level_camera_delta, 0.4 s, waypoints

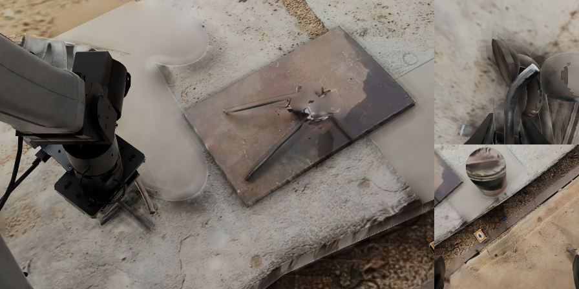R 316 306 224, 9 90 43, 98 -1 -19, 98. L -239 681 304, -19 98 6, 58 6 81, 21. Camera 701, -11 87 48, 99 13 0

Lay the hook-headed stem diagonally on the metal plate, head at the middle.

R500500500 L500500500500500500479
